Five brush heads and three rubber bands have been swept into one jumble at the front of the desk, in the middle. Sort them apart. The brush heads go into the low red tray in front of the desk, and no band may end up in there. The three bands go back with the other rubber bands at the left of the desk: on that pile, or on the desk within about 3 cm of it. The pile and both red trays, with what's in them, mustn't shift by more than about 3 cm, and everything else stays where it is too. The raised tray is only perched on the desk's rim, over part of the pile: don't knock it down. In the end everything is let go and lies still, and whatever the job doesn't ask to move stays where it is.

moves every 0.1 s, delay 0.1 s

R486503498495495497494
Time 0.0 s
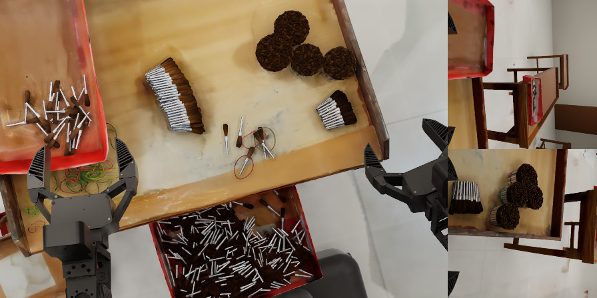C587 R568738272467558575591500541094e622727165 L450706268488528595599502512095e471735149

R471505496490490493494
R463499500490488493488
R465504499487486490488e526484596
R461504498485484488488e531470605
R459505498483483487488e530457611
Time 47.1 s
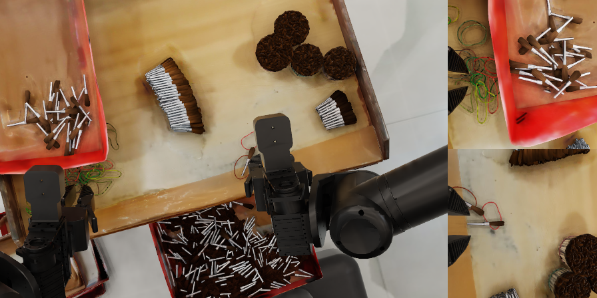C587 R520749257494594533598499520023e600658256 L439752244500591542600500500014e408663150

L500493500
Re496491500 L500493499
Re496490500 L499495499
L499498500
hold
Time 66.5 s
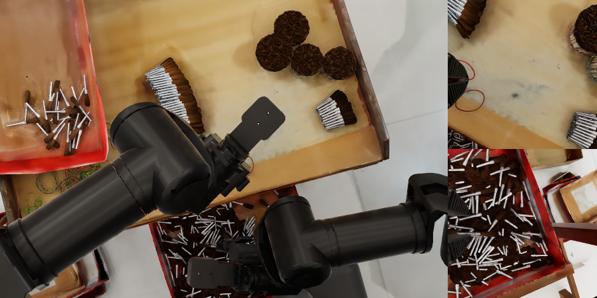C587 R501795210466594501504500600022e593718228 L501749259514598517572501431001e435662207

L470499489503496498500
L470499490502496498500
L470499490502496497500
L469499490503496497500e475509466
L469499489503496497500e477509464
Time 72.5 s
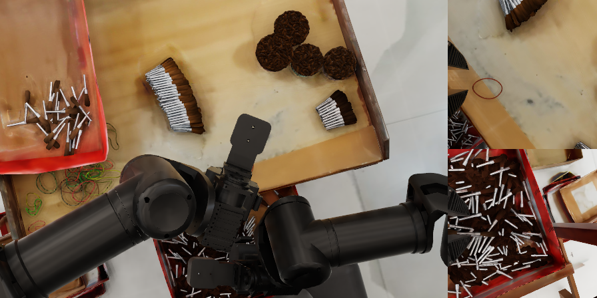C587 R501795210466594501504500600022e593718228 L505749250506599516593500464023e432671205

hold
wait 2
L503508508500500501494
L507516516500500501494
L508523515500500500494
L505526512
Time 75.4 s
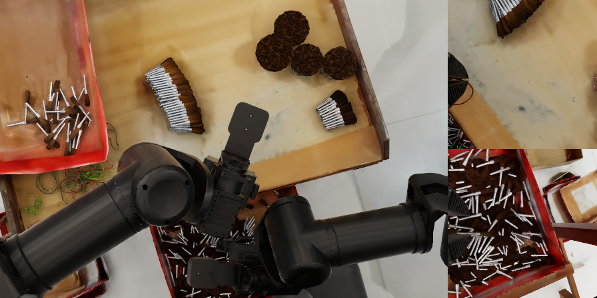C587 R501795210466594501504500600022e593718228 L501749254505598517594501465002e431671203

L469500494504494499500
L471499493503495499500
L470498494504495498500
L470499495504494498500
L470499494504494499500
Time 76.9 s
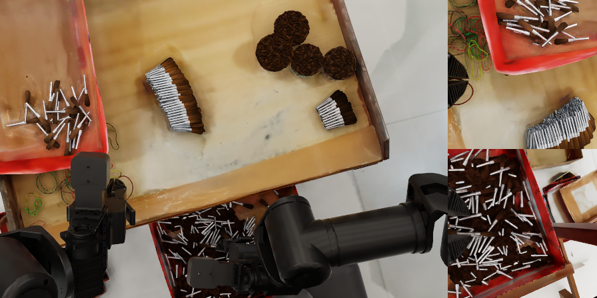C587 R501795210466594501504500600022e593718228 L453749246501592539600501495002e409669159

L471509497504495499500
L473514497502497499500
L476516497
L484511498
L494509499499499500514
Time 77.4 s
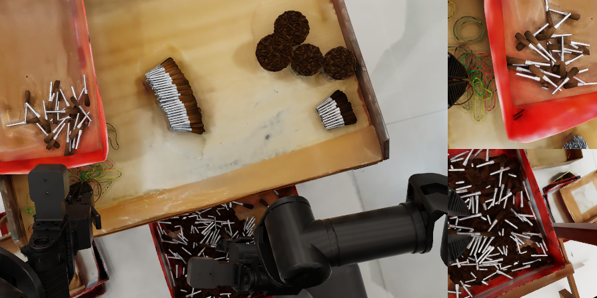C587 R501795210466594501504500600022e593718228 L439754245499590543600500500002e408668150

L499510499499500500513
L501506500500500500510
L502501500
L502485499
L502471497
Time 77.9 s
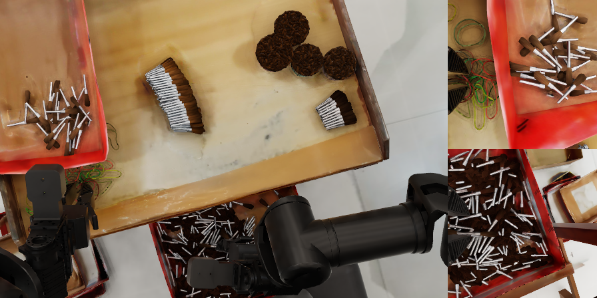C587 R501795210466594501504500600022e593718228 L439756244499591542600501501013e408668150

L500477501
L501491502
hold
hold
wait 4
R506490500 L503493493500500500512
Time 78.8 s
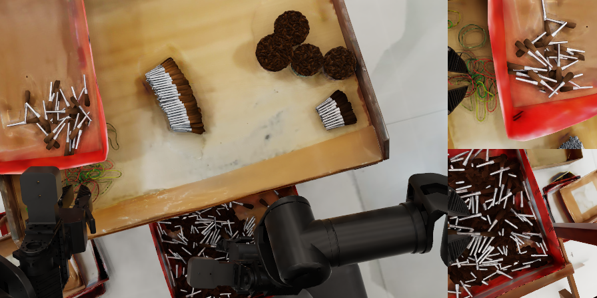C587 R501795210466594501504500600022e594718228 L439749244499591542600501501013e408666147

R513480499 L505485486500500500512
R515475500500500501522 L506481484500501500529
R514475498500500501522 L506480485501501500524
R514475499500500500517e512489511 L507480485501500500517
R514476498500500500507e512486514 L507481484500500500507
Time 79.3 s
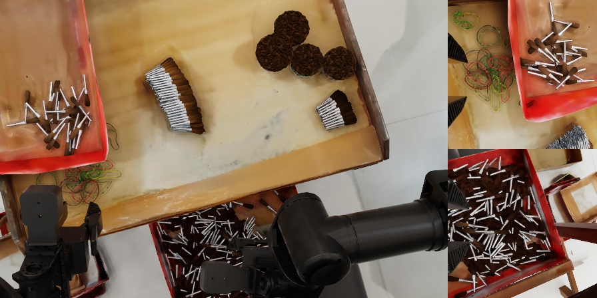C587 R507785209466594501504501600040e599716229 L442742236500591542600500501041e408663142

R509486503 L504488492
R503496500 L500495499
hold
hold
hold
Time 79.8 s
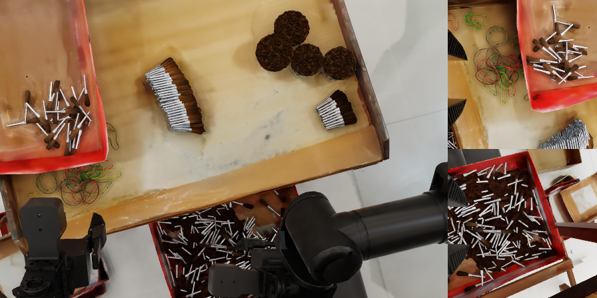C587 R510780210466594502504500600044e601713233 L443738233500591542600500500045e409662138

hold
hold
hold
hold
hold
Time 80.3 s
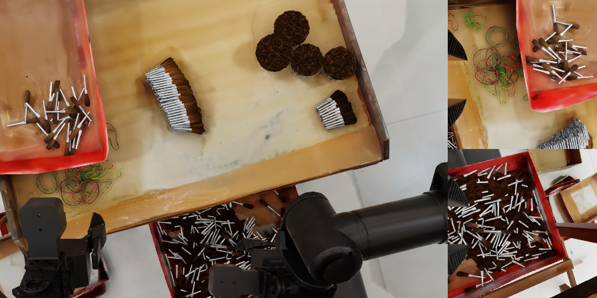C587 R510780210466594502504500600044e601713233 L443738233500591542600500500045e409662138

hold
hold
hold
hold
hold
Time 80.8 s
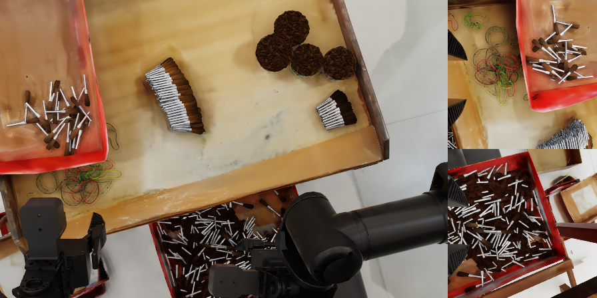C587 R510780210466594502504500600044e601713233 L443738233500591542600500500045e409662138

done
